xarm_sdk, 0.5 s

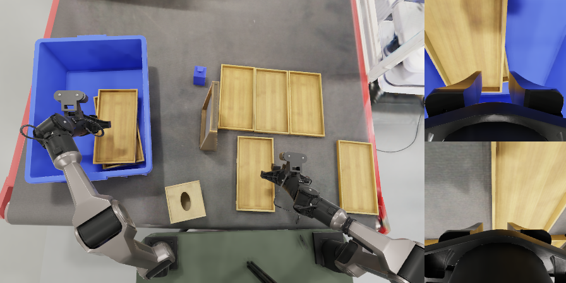R 289 -104 78, 49 4 -87, 3 100 6, 34. L 414 527 152, 40 1 -92, -3 100 -1, 33. Camera 149 205 952, 25 -8 -96, 0 -100 8
right.set_servo_cartesian([288.8, -104.4, 77.8, 176.1, 29.2, 176.3])
right.set_gripper_position(339)
left.set_servo_cartesian([413.5, 527.1, 152.0, -179.6, 23.5, -178.0])
left.set_gripper_position(324)

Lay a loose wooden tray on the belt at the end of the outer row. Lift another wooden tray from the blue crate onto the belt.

right.set_servo_cartesian([277.2, -109.2, 60.8, 180.7, 28.7, 177.5])
right.set_gripper_position(347)
left.set_servo_cartesian([429.4, 536.8, 130.6, -179.1, 28.3, -177.1])
left.set_gripper_position(333)
